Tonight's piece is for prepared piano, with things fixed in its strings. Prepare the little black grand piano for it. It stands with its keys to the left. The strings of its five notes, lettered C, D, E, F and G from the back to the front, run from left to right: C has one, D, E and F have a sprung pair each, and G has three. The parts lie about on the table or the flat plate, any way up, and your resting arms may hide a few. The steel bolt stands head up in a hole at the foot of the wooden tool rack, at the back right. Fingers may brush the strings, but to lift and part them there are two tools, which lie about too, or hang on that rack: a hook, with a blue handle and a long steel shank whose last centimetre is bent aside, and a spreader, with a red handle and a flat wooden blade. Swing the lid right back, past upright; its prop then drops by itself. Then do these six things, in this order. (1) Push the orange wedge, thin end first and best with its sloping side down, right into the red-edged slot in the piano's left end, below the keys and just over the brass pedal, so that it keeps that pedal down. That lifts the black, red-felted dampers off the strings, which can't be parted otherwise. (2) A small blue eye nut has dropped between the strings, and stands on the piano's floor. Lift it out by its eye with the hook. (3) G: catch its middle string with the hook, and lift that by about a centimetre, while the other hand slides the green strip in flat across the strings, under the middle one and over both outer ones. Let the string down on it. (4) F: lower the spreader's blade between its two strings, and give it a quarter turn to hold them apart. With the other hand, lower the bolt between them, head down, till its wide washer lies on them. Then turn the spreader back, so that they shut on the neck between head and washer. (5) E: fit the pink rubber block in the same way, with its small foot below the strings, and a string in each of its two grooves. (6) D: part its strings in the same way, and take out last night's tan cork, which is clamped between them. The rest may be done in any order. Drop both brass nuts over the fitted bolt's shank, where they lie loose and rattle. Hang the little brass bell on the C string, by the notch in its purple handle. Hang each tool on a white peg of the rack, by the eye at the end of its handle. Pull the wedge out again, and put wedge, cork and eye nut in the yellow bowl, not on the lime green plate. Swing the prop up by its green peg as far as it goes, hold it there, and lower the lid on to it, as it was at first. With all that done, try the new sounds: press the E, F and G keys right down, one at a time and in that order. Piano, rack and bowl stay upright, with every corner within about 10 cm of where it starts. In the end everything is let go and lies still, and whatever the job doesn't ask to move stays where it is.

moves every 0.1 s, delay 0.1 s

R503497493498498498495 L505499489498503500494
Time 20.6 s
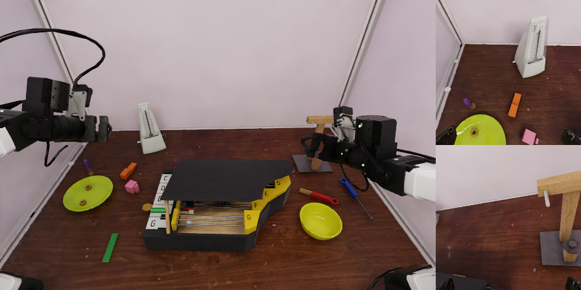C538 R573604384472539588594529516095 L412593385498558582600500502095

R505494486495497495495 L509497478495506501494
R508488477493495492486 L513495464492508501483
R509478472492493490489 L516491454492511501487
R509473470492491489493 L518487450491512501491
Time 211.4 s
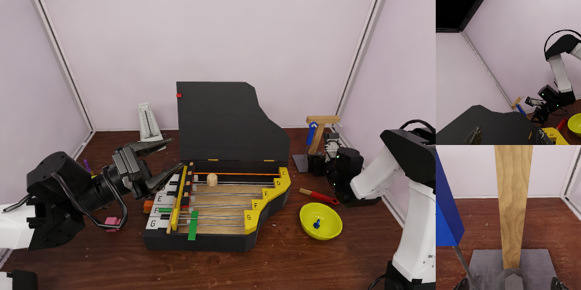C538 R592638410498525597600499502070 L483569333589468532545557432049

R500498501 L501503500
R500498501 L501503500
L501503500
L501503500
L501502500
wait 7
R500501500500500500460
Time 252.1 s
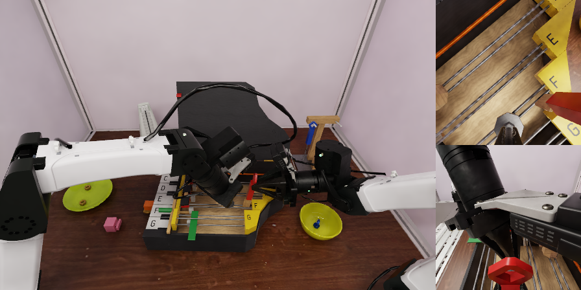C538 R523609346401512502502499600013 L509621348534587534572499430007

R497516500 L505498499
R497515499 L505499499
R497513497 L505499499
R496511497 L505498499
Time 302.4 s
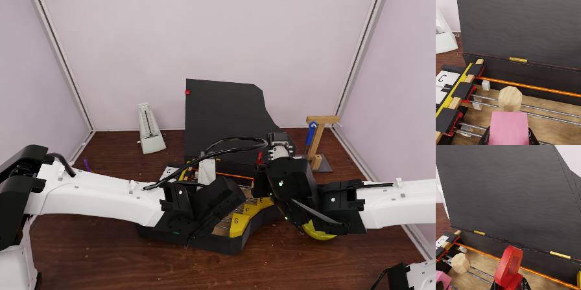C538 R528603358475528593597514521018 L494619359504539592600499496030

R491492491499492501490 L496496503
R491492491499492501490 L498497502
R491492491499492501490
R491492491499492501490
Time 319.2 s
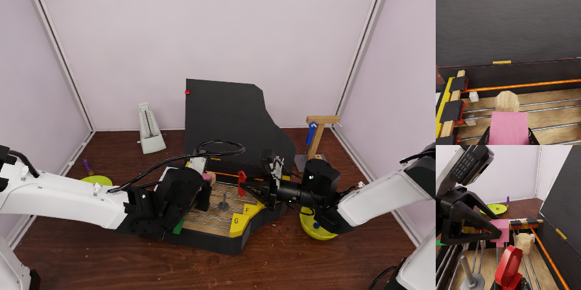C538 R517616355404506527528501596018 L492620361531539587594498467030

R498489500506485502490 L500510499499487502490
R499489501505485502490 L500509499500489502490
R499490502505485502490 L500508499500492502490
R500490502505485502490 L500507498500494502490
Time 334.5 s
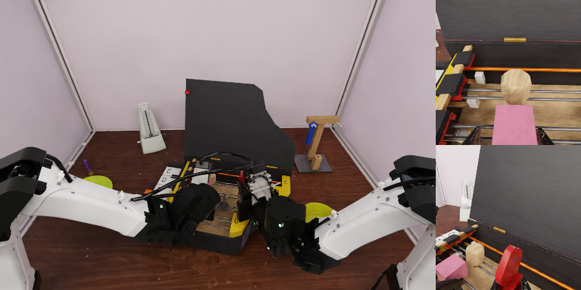C538 R517610355465503594594496535018 L491629360520541589598501478050

R504463505 L503485494502500496500
R506475515 L502476488502500496500
R509487525 L501468481502500496500
R509497531 L500456484498499496500
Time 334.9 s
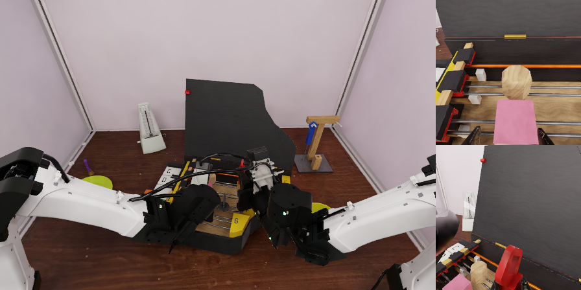C538 R517603357466501594594498534018 L490629358519543588597503478050

R509500532 L501444489495499496500
R502500520500497499490 L507437501489498495500
R498503511500496499490 L511431514486497493500
R496504504500496499490 L512439520483497493500
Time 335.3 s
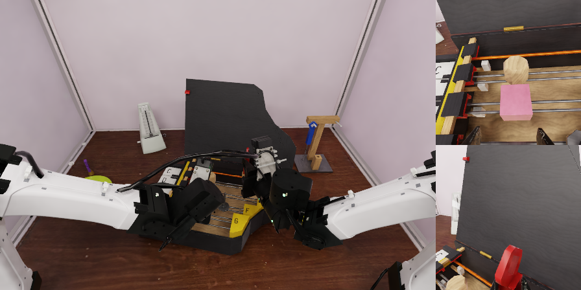C538 R520603365468503595595497532018 L491620353517556581596508474050

R497501503500497499490 L506454524480496495500
R498498502 L506474523479497499500
R499498502 L508487520477498501500
R500498503 L509493518480499500500
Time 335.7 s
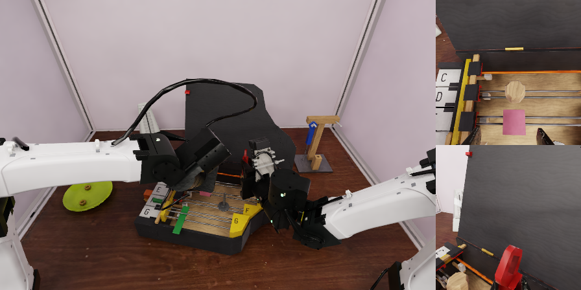C538 R519604365466503594594497534018 L491612360512574566597505476050

R500498503 L510492516484499497500
R500498503 L509490515489499495500
R500498503 L512487514494499494500
R500498503 L514485515499499492500
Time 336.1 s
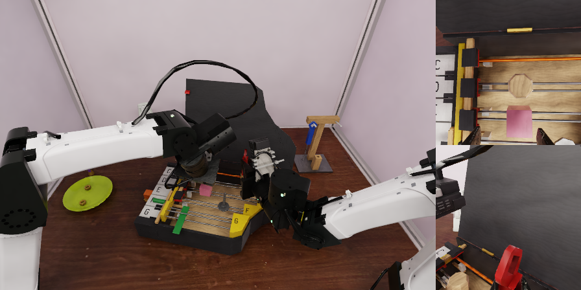C538 R519604365466503594594497534018 L490616361506588548597506475050

R500498503 L515485516503499491500
R501498503 L515485517505498490500
R501498503 L517484519507498489500
R502498503 L518483520509498489500
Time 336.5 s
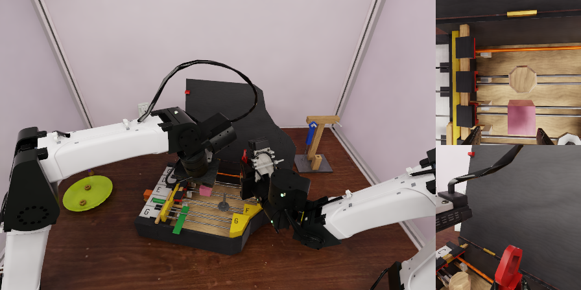C538 R519604364465503594594497535018 L489619360505591541596507474050

R501498503 L518481521510498489500
R502498503 L518479521510498489500
R502498503 L518479521510498489500
R502498503 L518479521510498489500
R502498503 L518479521510498489500
R502498503 L518478521510498489500
R501498503 L518478521510498489500
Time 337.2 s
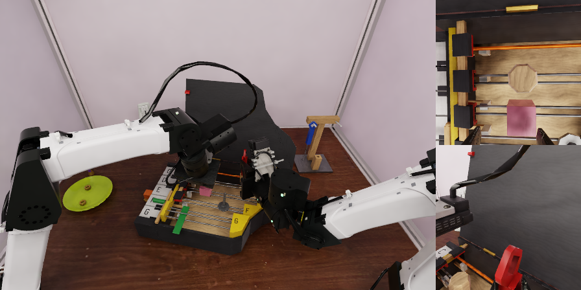C538 R519604365465503594594497535018 L489619360505591541597506475050

R501498501 L518479520510498489500
R500498500 L518479520510498489500
R500498500 L517480519510498489500
R500498500 L517480519510498489500
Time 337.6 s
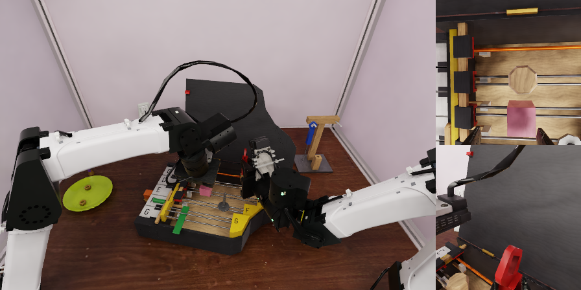C538 R519604365465503594593497535018 L490619360505591541597506475050

R500498500 L517480519510498489500
R500498500 L517480519510498489500
R500498500 L517480519510498489500
R500498500 L517481519510498490500
R500498500 L515482516509499491500
R500498500 L513483513508499493500
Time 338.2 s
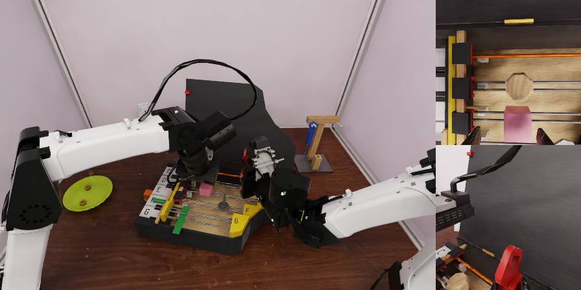C538 R519604365465503594593497535018 L491617362508589544597503476050

L510486511506499494500
R500498500 L509487510506499495500
R500498500 L508488509505499495500
L508490508505499495500
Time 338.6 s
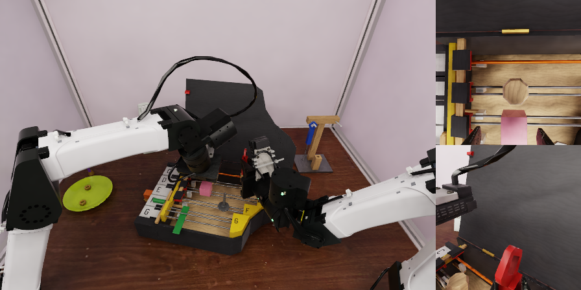C538 R519604365465503594593496535018 L492617363509589545597502476050

L508490508505499495500
R500498500 L508490508505499495500
L508490508505499495500
L508490508505499495500
L507491507505499496500
L505492505504500497500
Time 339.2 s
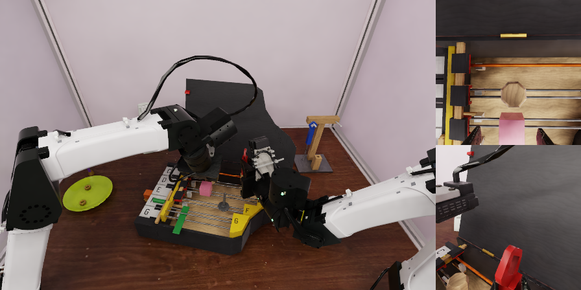C538 R519604365465503594593496535018 L493616364511588547597501476050

L503493503502500498500
L502495502
L501495501
L500496500
